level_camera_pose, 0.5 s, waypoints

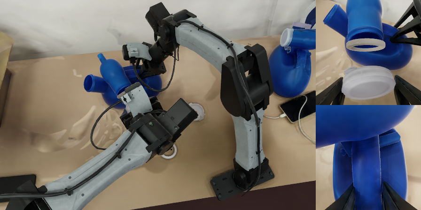R -44 685 432, -58 79 -18, -26 3 97, 32. L -44 634 285, -37 60 71, 84 -11 53, 62. Camera 803, 2 91 42, 100 -3 0
R489671358442579482474503597032 L489659321463560571584489553062

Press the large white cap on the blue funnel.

R490669356439577482473501596000 L489659321464560571584489552021
